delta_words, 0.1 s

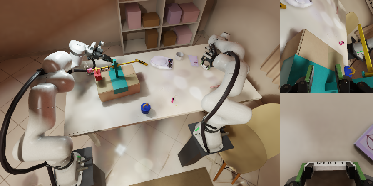R 650 1075 1102, -32 91 -26, -61 1 79, 75. L -221 861 948, 90 41 -10, 28 -75 -60, 38. Camera 1084, 0 81 59, 100 0 0

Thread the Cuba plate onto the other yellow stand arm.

R right 0 close 40 L right 0 tipaway 0
